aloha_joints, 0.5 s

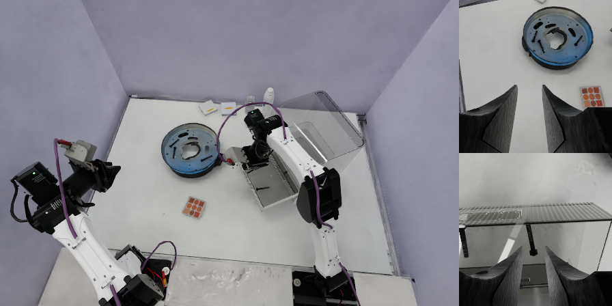R joints 32 128 120 -77 -20 -86, 377 -55 101, -10 32 -94, 90 44 5, 24. L joints 49 52 60 -48 62 34, 240 369 287, 91 -29 -30, -30 -95 2, 28. Camera -83 4 943, 52 4 -86, 8 -100 1
[0.858, 0.905, 1.052, -0.831, 1.090, 0.599, 0.33, 0.550, 2.242, 2.088, -1.337, -0.348, -1.495, 0.28]

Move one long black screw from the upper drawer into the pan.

[0.858, 0.905, 1.052, -0.831, 1.090, 0.599, 0.34, 0.556, 2.286, 2.086, -1.338, -0.344, -1.490, 0.27]
